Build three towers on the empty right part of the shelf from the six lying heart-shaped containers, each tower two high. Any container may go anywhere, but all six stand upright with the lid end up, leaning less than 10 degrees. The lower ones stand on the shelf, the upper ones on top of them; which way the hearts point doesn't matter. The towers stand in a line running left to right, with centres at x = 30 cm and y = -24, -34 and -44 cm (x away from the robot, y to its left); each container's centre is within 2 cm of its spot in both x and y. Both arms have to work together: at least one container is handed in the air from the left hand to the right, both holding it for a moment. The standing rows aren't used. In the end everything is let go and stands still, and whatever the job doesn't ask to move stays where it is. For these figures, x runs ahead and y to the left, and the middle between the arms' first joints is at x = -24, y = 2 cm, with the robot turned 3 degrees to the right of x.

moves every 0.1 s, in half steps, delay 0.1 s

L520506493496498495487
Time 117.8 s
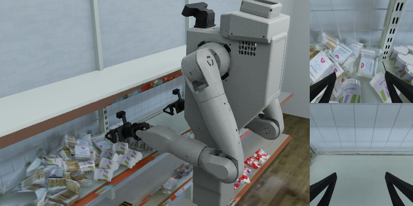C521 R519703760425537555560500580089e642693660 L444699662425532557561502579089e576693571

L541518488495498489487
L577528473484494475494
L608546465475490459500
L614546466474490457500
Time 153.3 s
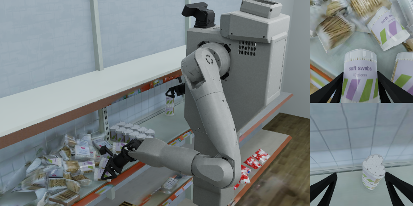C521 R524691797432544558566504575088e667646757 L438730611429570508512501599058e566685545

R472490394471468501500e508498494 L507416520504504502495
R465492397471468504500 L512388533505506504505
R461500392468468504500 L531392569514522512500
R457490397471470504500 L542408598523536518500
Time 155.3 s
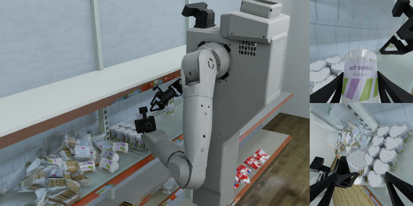C521 R493686717422543454497570572088e643671752 L483696705481502598597485519058e536691551

R496500495 L505490534
Re498488514 L499498516
Re498488514 L499502506
hold
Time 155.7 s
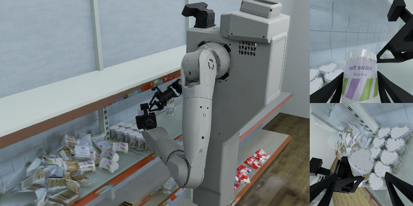C521 R491686715422542454496570571088e642671752 L484694710482500598597486518058e536693556

R501500504
R501500502
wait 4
R483510490500500500495
R466520478500500500495
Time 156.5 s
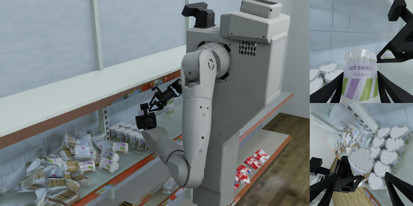C521 R491686716422543455497570571088e641671753 L484694710481500598597486518058e536693556

R452524471500500500490
R443522462497500502490
R454514474498500501490
R467510482498500501490e466514498
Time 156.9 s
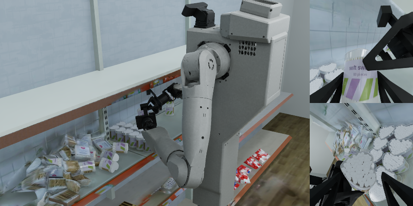C521 R483692711422543455497570571074e634677750 L484694710481500598597486519058e536693556

R483502490500500503490e484502505
R493498500501500502490
R498496507500500500490
R501502502500500500490
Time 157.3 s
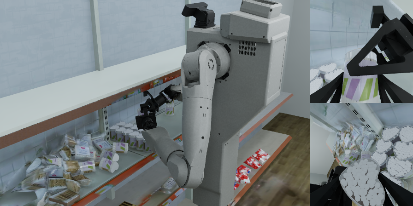C521 R480692709422542454496570571058e630679749 L483694710481500598597486519058e536693556

R500502500500500500490
R500500500500500500490
R500500500500500500490
R500502500500500500495
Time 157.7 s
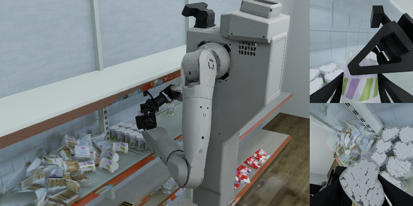C521 R480692709422542454496570571050e630678749 L484694710481500598597486519058e536693556

R500502500500500500495 L502500499500500500519
R501502502500500500495 L500500497500500500519
R499502516502500499505 L503500478500500500512
R498502528 L507502458
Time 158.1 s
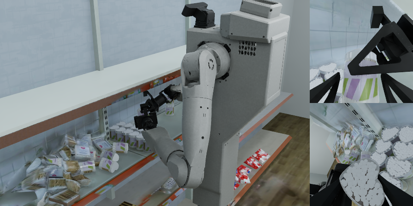C521 R480692709422542454497570571050e630678749 L483694710481500598597486519075e536692555

R505504561506504501500 L500510416493496498500
R514504584511506502500e526462536 L497524391486492495500
R514508559510506500500e521468529 L501522417488494494500
R522512563523514501500 L494526420480484490500
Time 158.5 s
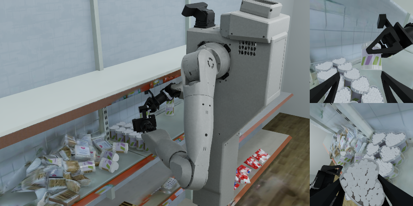C521 R481693721421544458499567574050e632674753 L481694695477503597596487524075e538687544

R514506539518512501500 L489516444483484490500
R525508544524514502500 L479510421477478489500
R518510531517510500500 L487520438480484490500
R529512550526516501500 L476524416472478486500e543468461
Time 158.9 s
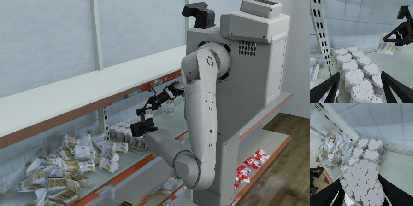C521 R484695730417548473505555583050e637670756 L476696683464517592591485538075e543681535

R535514568537522503500 L462532394463468480500e551468465
R545516581545526504500e552478494 L446528371460458479500
R552526581544526500500e553480491 L459534376462462478500
R547530572538524502500 L460536381462464478500
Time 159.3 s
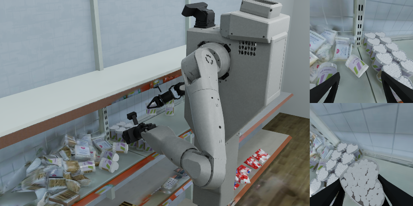C521 R490697746413550501519530593050e645665757 L465702660447543573577488563075e551676529

R542530558536520501500 L454532383460462479500
R538530556533520501500 L453528395467468482500
R531530549527518500500 L459530413475474486500
R526530538517512500500 L465534439486484491500
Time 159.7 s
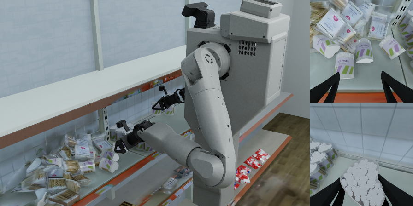C521 R498701759415545527533507594050e652663755 L455708638440566544558498582075e557675530

R522530531510506500500 L467538455492492496500
R517524523506502501500e515502489 L480536480e467484475
R512518516e510504490 L487530492e461484474
R508512504 L492514499
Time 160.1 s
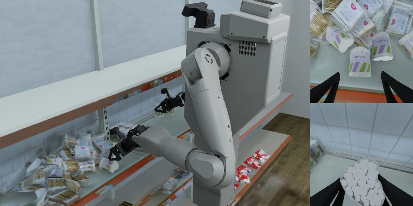C521 R502706766416543534537500593050e654662754 L449715630439570537552501585075e556676530

R504508495 L497504500
R499500496
R498498497
R498498497
R499500496
R499500496
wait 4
R502504523500506500500 L496512505
R506510545500510500500 L491522509
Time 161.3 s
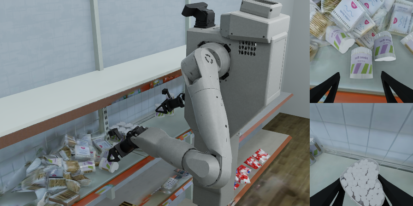C521 R503707767416543534538499593050e655662754 L449716630439570537553501585075e553675528

R512520588500520500500 L485532511
R519528615502528499500 L477528509e466504500
R518544606502528499500 L477526509e462502498
R512556581500522500500e481536474 L478528507
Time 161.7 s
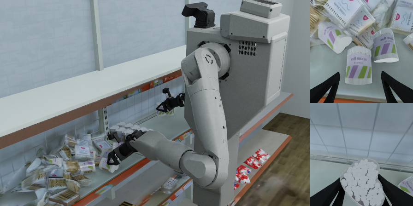C521 R506711784422543546550498587050e654663753 L447722632440570538553500585075e550676529

R505556544498510501500e484536472 L478528504
R500552517 L479530505
R501542502 L489528508
R502532503 L488524504
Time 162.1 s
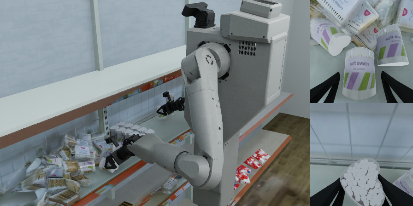C521 R506721792425542551556499583050e651669750 L444728633440570537553501585075e546677530

R500516503 L491512501
R500508500 L496504501
R503508500 Le492498496
R503508500
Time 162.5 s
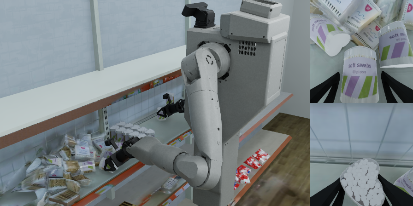C521 R506723793425541551556499583050e650670749 L443730634439570537553501585075e545678531

R502506499
R502506499 L494496499
R503506500 L494498499
R503506500
R503506500
R503506500
R503506500
R503506500
R502504499
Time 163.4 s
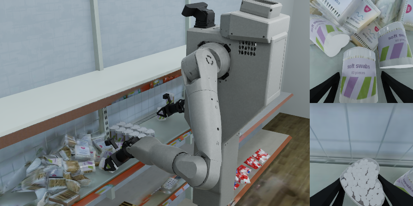C521 R506723793425541551556499583050e650670749 L443730634439570537553501585075e544677530

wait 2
R502502499499500498540 L499500498502500499495
R502502499499500498540 L499500496502500499495
R506490495500500500528 L500500497500500500490
R513478491500502503508 L502500499500500500490
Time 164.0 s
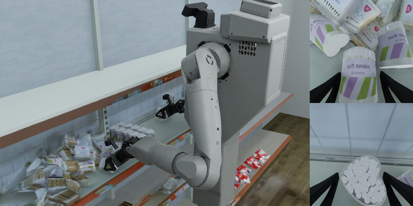C521 R507724792425543551556499583085e651669749 L443730634440570538553500585069e544677530

R526462474 L500500500500500500490
R534450465 L502500499500500500490
R533438444498494501500 L503502500499500498490
R527434428493490500500 L503502500499500498490
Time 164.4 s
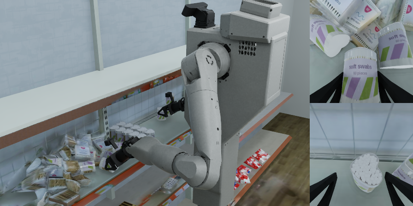C521 R511717786425543551556500583088e656666749 L443730634440570538553500585058e544677530

R509438414481480501500 L503476500500500500495e493492490
R497442411471474501500e528460514 L503452500500500500495e492488486
R484448413467472502500e514476512 L513410521505506504495
R475450412468472504500 L521380542510512507505
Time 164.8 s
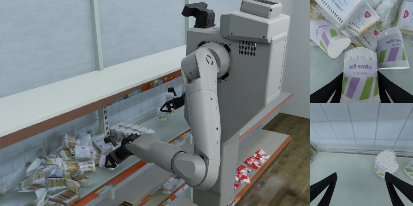C521 R512707770420550533545514588088e662658752 L442724634440570537553500585058e542676529

R469458404467470502500 L547392582524524510500
R464452410468470504500 L561410607536534516500
R460446415468470506500 L570446620537540517500e475490489
R460446415468472506500e468530496 L571468621536538518500
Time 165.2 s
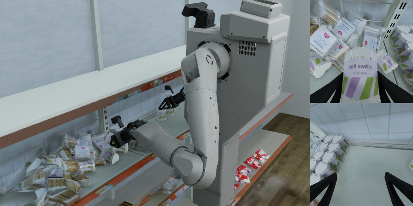C521 R507700750416554501525537589088e660658753 L451704652443555560567490573058e540675527

R460450415468472504500e463540490 L569476628537538517500
R458450409466472505500 L558470631539536519500
R460452418469476505500 L556470630540536521500
R462456434475480506500 L557472632540536521500
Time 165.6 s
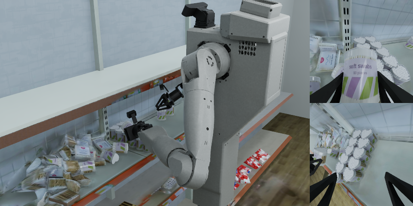C521 R501693732418550472508558581088e654664753 L468700677459530586587483547058e535678532

R465464446479484505500 L552476623536532518500e487556584
R468470449485488503500 L549476615533530515500e493556589
R472476461492494503500 L538478593524518510500
R474480467495496504500 L527480577515510507500
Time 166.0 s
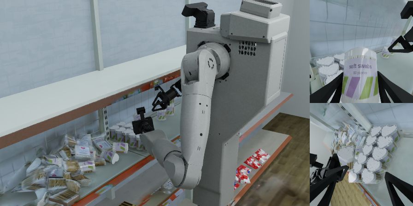C521 R496688722422545457499568573088e647669752 L479697698477507597596485524058e531687544

R480488480e478502511 L521482552508504504500
R483492487e485494516 L514484537
R488492501 L509492519
R494490512 L501496509
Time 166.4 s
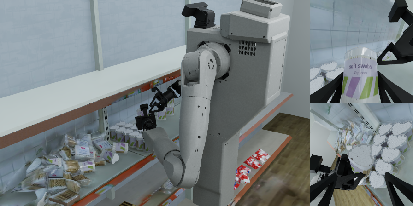C521 R492687715423543453496571571088e642672751 L483695710481500598597487519058e531692554

R498492507
R499494506
R499494506
R498494504
R499494506
R499494506
R499494506
R499494506
R499494506
R500494503
hold
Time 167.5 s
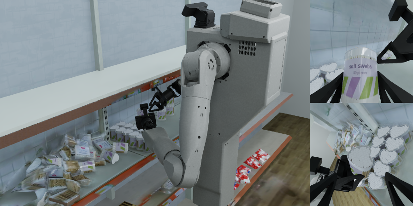C521 R491687716422543454497570571088e641672752 L483694710481500598597487519058e531692555

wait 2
R481508491500500500495
R464516482500500500495
R448520473500500503490
R440520465498500504490
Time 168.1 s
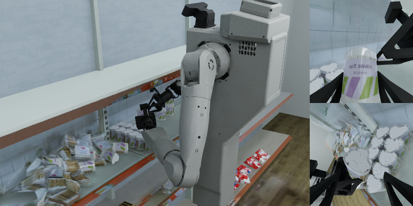C521 R489688716422544455498569572084e639673751 L483694710481500598597487519058e531692555

R453514473498500501490
R464508482498500501490e464512499
R481500491501500502490e481498509
R492498503501500502490
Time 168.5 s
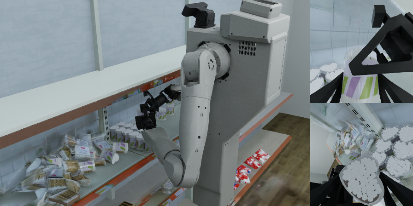C521 R480692708422542454496570571066e630680747 L483694710481500598597487519058e531692555

R499496508500502500490
R501502502500500500490
R500502497500500500490
R500500500500500500490
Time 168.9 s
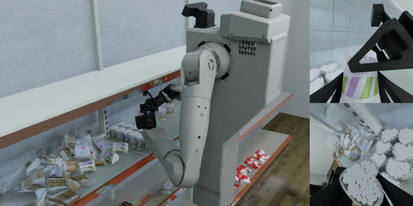C521 R479692709422542454496570571051e629679748 L483694710481500598597487519058e531692555

R500500500500500500490
R500500500500500500495
R500502500500500500495 L500500497500500500519
R500502503500500500495 L500500497500500500519
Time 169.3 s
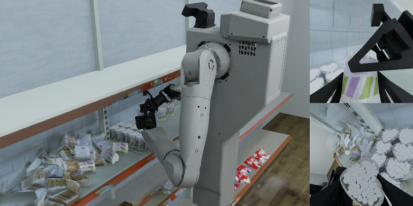C521 R479692709422542454496570571050e629679749 L483694710481500598597487519061e531692554

R499500518500500500505 L504502475500500500513
R499500536 L505504452
R510502572513506501500e519466533 L496514416489492495500
R508500556513506501500e517470530 L493522429487490492500
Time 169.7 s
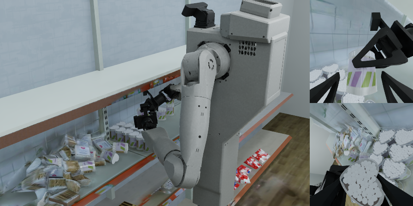C521 R479692714421542455497570571050e630678750 L483693706480499598597487520076e532690551

R516500570517510500500 L491524420483486490500
R510498545511506502500 L497516445487490492500
R523500555525514504500 L477516428476478488500
R537506577541524502500 L454532407461464481500
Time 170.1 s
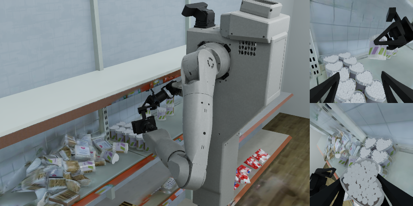C521 R481692726418546466501561579050e635672755 L479696692470511595594484532076e536684540

R550506589550530501500 L443532395455456479500e556480472
R553506590550530501500 L448534399455458476500e560496494
R552506581547528503500e555474497 L446534406458456476500
R551510579544526503500e550480491 L444532410459458478500
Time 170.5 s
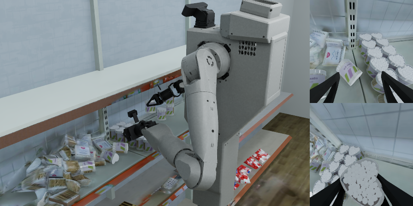C521 R490692745413550501519531593050e644665757 L465703671447545572576488563076e544682536

R547514567538524502500 L445532418463462480500
R543516555534520500500 L444530427467464482500
R534512550526516501500 L452532451478476487500
R529512546518510501500 L456538467489486491500e470506507
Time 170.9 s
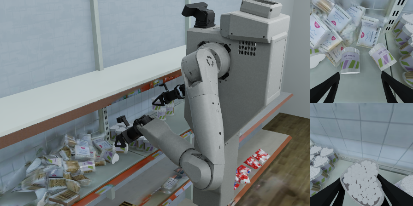C521 R498694759415545528534506594050e652661756 L454710654439568542556499583076e550687544

R522512533510506500500 L469538481495494496500e452490475
R517512527 L475530486
R508508511 L488514494
R504502505 L498506501e490496493
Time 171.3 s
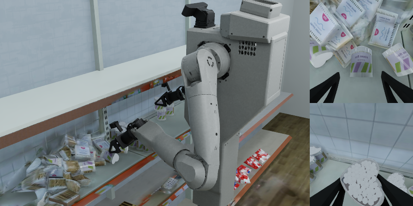C521 R502696766417543535538500592050e655659757 L447716650439570536551501586076e545687544

Le492496493
hold
hold
hold
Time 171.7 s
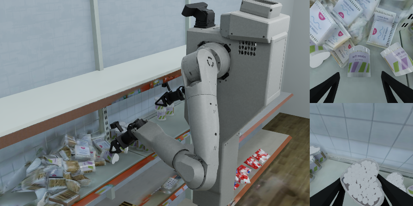C521 R502696766417543535538500592050e655658757 L448716651439571537552500585076e544687544

R503500520500504500500 L492510499
R506502542500508500500 L484522502
R512502581500520500500 L479530505
R518506606500530500500 L480530510e457494492
R518514599502526499500 L483528510e453492490
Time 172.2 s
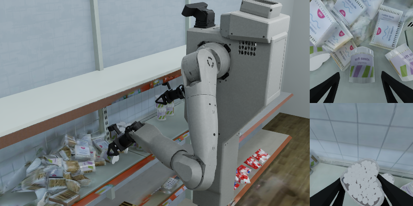C521 R504695777420542542546500589050e655658758 L445720652439570536551500586076e541687544

R512524578500518500500e493520488 L480528507
R507534547497508500500e494522485 L478530504
R502538526 L486532508
R502538506 L493530508e477498499
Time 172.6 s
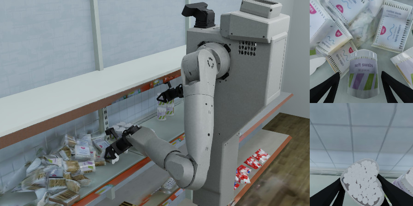C521 R506699792425542551556499583050e654659757 L441726653439570536551501586076e535686543

R500528503 L494526505e478496497
R499514498 L494514502
R499504498 L494504499
hold
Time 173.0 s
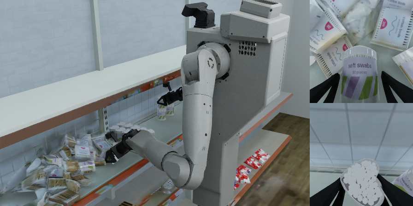C521 R507704793425543551556500583050e654661756 L442731655440571537552500585076e533686543

hold
hold
R499500498501500502540 L498500501500500500495
R500500497501500502540 L498502501500500500495
R509492491500500500528 L500500500500500500490
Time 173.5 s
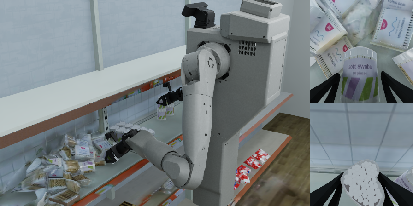C521 R507703793425542551556499583071e654660756 L441731655440571537552500585073e532686543

R517486485499500498508 L502500499500498500490
R528470467 L502500499500498500490
R540458456 L502502499500500500490e490494493
R534454428493492498500 L502502499500500500490e486492491
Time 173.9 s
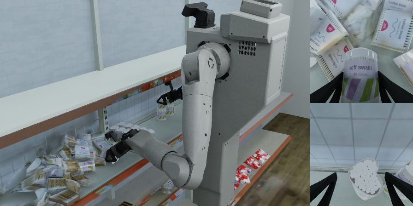C521 R509700790425542551556500583088e657659756 L441731655439571536552500586060e532686543

R523458406484486499500 L499500498498500501490
R503468396473476500500e524472502 L499474498498500501495
R489480394464468499500e511486502 L502452503500500500495
R477490398463468497500 L518410524510508503495
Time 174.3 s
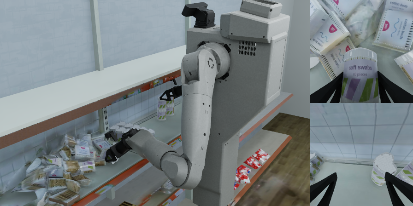C521 R512689771419547535546513588088e663650758 L441729654439571535551501586058e530685542

R470494398464468499500 L528380539518516507505
R462488401464468502500 L555388569529532513500
R458482405462468503500 L573412590539542519500
R456484403462470503500 L588452600543546521500
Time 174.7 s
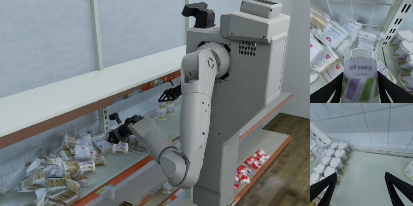C521 R507689750415553502525536590088e661653757 L447705666440557556564492576058e528683539

R458486405462470503500e455562479 L591472604543546521500
R459486413465472503500e452564475 L587480605543546521500
R463490418467474502500 L580480610543544521500
R465492429474478502500 L565476603540538521500e493536555
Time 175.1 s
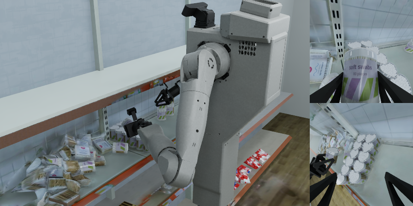C521 R500687731418549470506559580088e653663755 L468700688460528588588483545058e524681537

R465492442480484503500 L558476596539534519500e500542567
R469494454487490502500 L550480582528524512500
R473498460493494500500 L545486569518516507500
R480500473e475510503 L529488546510506503500
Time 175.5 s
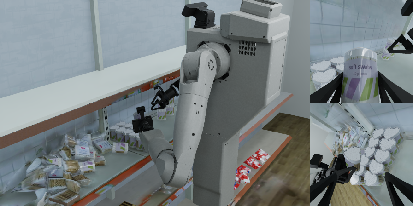C521 R494686721421544457498568573088e645670752 L479697704478505597596486523058e523687547

R483500483e480502510 L519488533
R490498497 L507494517
R495498506 L502496506
L500498503
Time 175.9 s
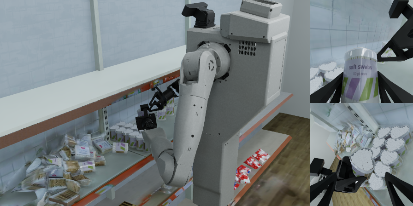C521 R491686716422543455496570572088e642671752 L483696710481500598597487519058e524690552

hold
hold
R483512490500500500495
R467522479500500500495
R450526472498500501490
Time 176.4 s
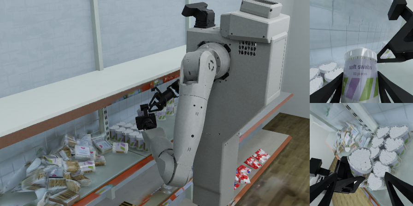C521 R490688716422544455497569572086e640672752 L483695711481500598597487519058e524690552

R442522465497498502490
R454514474498500501490e451524491
R465508483500500500490e464512499
R482498493501500502490
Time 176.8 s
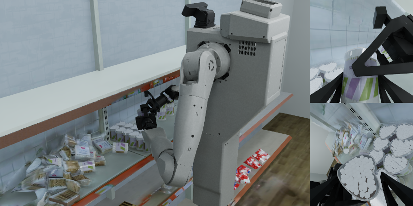C521 R481694709422543454497570571070e631679748 L483695711481500598597486519058e524690553

R491496504501500502490
R498498501500500500490
R500500500500500500490
R499500498498500501490
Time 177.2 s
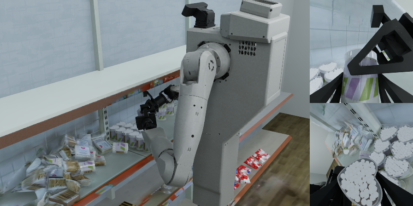C521 R480693709422543454497570571054e630679749 L483695711481500598597486519058e524690553

R500500500500500500490
R498502501501500502490
R498502501501500502495
R500502503502502499495
